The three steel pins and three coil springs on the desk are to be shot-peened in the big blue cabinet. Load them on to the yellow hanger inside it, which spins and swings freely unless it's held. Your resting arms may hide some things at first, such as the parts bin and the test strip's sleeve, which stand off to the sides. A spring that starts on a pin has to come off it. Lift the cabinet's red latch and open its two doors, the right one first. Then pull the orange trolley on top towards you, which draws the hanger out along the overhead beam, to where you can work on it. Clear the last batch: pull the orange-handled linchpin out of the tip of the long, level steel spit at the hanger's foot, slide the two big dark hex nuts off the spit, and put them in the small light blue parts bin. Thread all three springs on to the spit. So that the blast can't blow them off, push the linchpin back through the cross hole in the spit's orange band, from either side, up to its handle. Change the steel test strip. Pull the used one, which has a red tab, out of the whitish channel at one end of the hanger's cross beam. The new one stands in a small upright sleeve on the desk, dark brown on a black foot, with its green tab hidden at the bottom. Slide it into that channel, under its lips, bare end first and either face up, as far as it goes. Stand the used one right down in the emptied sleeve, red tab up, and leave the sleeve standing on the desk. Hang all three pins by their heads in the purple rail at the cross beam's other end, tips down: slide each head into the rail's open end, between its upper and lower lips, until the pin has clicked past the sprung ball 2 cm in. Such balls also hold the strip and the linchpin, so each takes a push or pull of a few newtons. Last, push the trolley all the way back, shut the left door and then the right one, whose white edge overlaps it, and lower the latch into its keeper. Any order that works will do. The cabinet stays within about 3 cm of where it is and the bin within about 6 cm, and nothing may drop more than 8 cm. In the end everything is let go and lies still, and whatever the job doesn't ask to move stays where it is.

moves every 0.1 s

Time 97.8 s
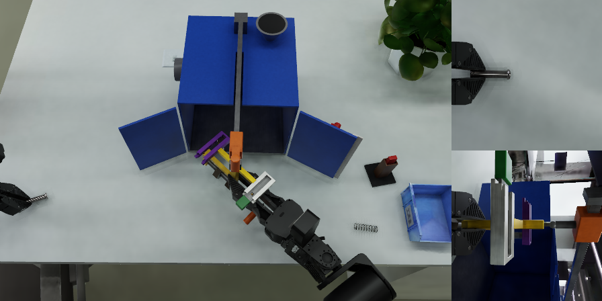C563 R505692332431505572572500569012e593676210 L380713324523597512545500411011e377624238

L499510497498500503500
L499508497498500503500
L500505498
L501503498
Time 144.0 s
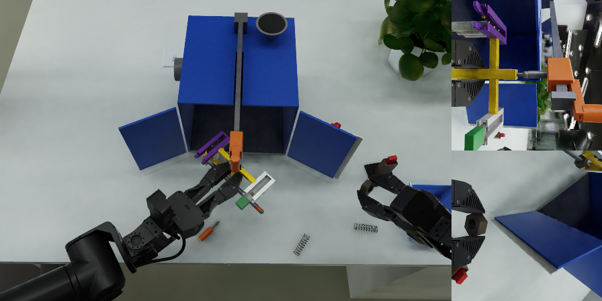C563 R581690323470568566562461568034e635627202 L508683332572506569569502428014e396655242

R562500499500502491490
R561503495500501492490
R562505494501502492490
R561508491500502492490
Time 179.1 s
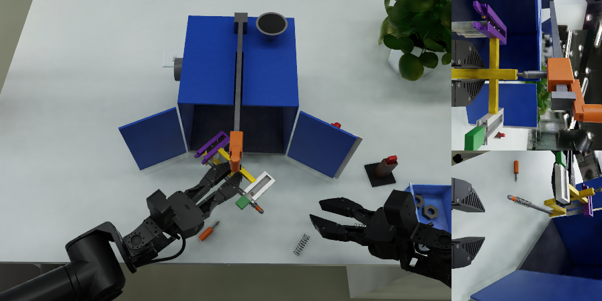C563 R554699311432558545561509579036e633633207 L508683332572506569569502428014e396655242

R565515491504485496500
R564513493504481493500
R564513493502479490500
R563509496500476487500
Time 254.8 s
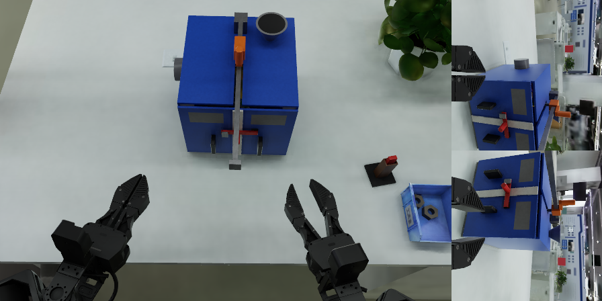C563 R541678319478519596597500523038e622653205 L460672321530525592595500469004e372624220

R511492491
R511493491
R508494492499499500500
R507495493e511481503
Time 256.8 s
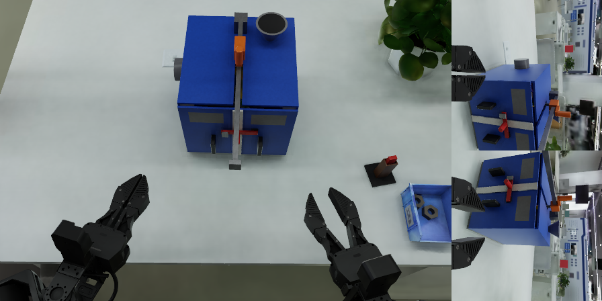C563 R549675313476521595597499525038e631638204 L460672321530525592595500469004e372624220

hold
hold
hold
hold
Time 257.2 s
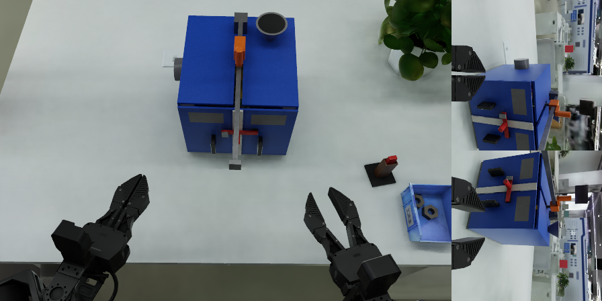C563 R549675313476521595597500525038e631639204 L460672321530525592595500469004e372624220

hold
hold
hold
hold
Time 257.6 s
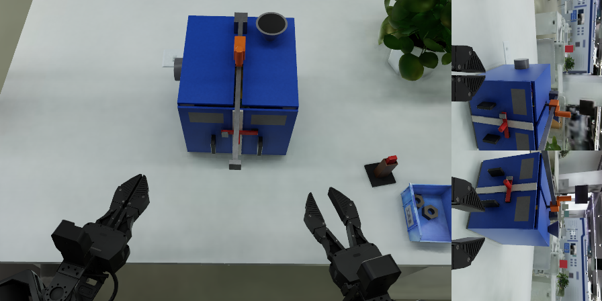C563 R549675313476521595597499525038e631639204 L460672321530525592595500469004e372624220

hold
hold
hold
hold
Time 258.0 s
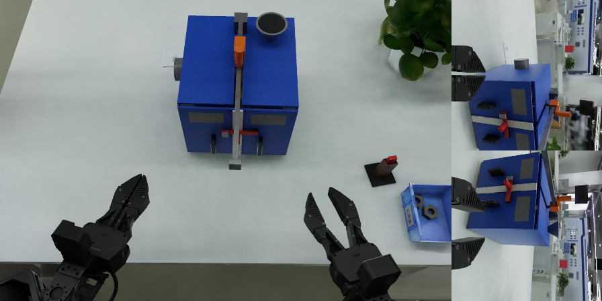C563 R549675313476521595597499525038e631639204 L460672321530525592595500469004e372624220

done
